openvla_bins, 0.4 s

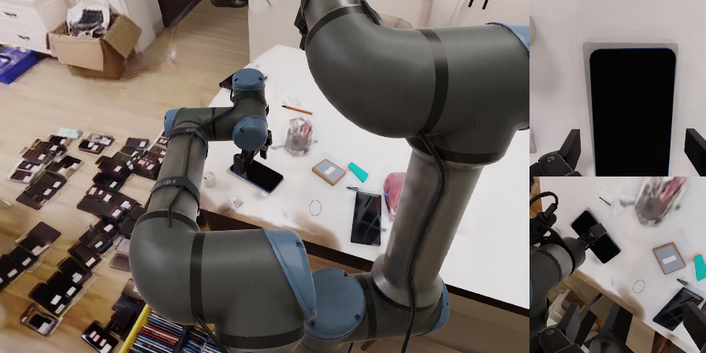R 131 -299 811, -19 78 59, 94 -3 34, 88. L -31 -27 1019, 2 63 78, 59 -63 50, 87. Camera 818, -1 -62 -78

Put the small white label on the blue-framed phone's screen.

128 128 128 128 128 128 255 128 120 119 128 128 128 255
